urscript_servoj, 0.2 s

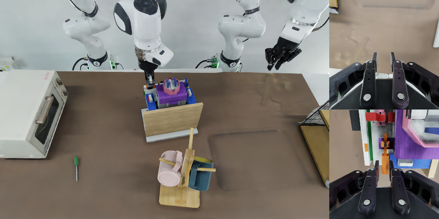R joints 29 2 7 -105 1 105 -63, 448 -75 246, -3 -1 -100, 98 18 -3, 20. L joints -19 -28 11 -124 5 97 -10, 410 430 316, 0 0 -100, 11 -99 0, 28. Camera 1031 -35 884, -58 3 -81, 1 100 2
servoj([0.5026, 0.0272, 0.1160, -1.8291, 0.0111, 1.8373, -1.0998]) # right
rq_move(197) # right
servoj([-0.3349, -0.4943, 0.1917, -2.1662, 0.0855, 1.6975, -0.1808]) # left
rq_move(173) # left

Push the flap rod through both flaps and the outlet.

servoj([0.4987, 0.0202, 0.1154, -1.8365, 0.0002, 1.8440, -1.0963]) # right
rq_move(179) # right
rq_move(174) # left
